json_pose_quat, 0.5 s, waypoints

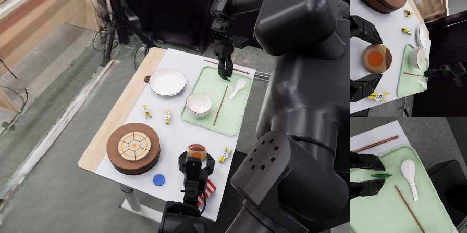R 202 -485 18, -29 17 -94, 51 86 0, 24. L 203 -1 40, 22 -85 -49, -97 -25 0, 77. Camera 128 427 909, 21 -54 -82, -93 -36 0
{"right": {"position": [0.202, -0.485, 0.018], "rotation": [0.167, -0.258, -0.951, -0.045], "gripper": 0.024}, "left": {"position": [0.203, -0.001, 0.040], "rotation": [0.311, 0.682, -0.527, 0.400], "gripper": 0.077}}

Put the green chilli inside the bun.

{"right": {"position": [0.203, -0.483, 0.017], "rotation": [0.167, -0.259, -0.950, -0.047], "gripper": 0.003}, "left": {"rotation": [0.310, 0.681, -0.528, 0.401], "gripper": 0.071}}
